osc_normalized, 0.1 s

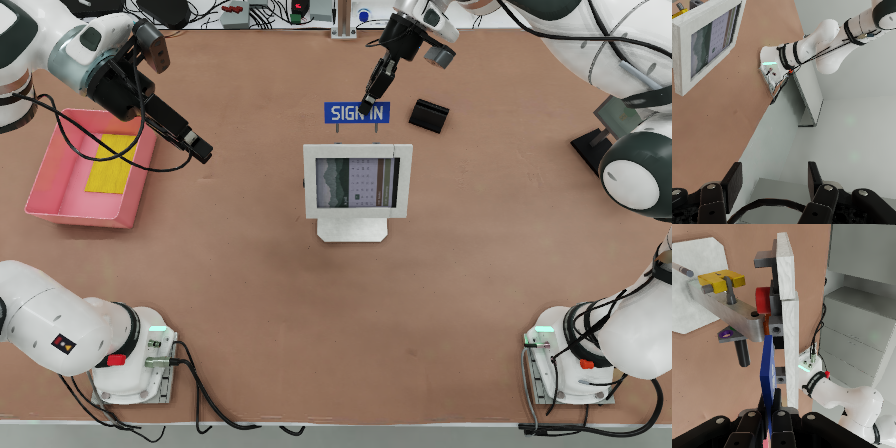R 411 -26 364, -61 47 -64, -72 1 69, 6. L 229 236 490, -47 -76 -45, -35 -31 89, 59. Camera -96 30 1036, 36 0 -93, 0 -100 0

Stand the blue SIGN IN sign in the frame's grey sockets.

[-0.024, -0.008, -0.009, 0.011, -0.021, -0.005, 1.00, 0.000, 0.000, 0.000, 0.000, 0.000, 0.000, -0.31]
